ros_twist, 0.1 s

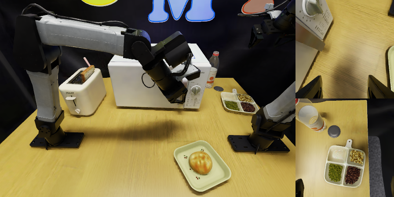R 270 -448 309, 47 -2 -88, 0 -100 2, 98. L 75 -85 187, 30 -51 -80, -92 -39 -10, 51. Camera -326 6 483, 79 4 -61, 4 -100 -2

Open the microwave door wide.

right_twist: {linear: {x: 0.000, y: 0.000, z: 0.000}, angular: {x: 0.00, y: 0.00, z: 0.00}}
right_gripper: {position: 0.098}
left_twist: {linear: {x: 0.092, y: -0.040, z: 0.017}, angular: {x: -0.35, y: 0.00, z: 1.06}}
left_gripper: {position: 0.046}
